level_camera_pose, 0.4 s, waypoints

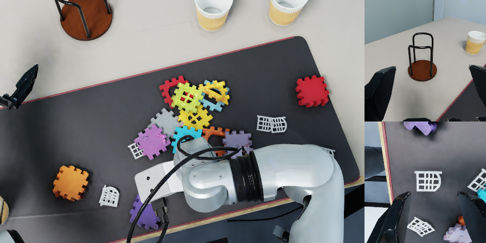R 20 889 188, 1 100 -1, -29 1 96, 49. L -266 744 358, 46 15 87, 88 0 -47, 82. Camera 929, 0 95 32, 100 0 0
R505722297501600499471501596049 L433686339546515587588500453082

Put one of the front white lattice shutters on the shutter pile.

R505729295501600499472501596042
